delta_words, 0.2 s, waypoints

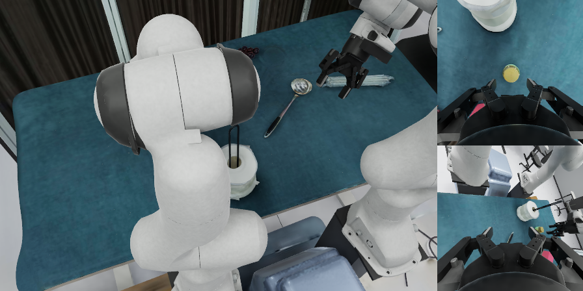R 314 843 740, -48 71 -52, -82 -57 -1, 85. L -125 947 694, 0 100 0, -77 0 -64, 72. Camera 1055, 0 84 55, 100 0 0

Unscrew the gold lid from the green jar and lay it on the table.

R down 1 away 1 tipaway 0 L right 4 down 41 near 1 tipaway 0 open 1
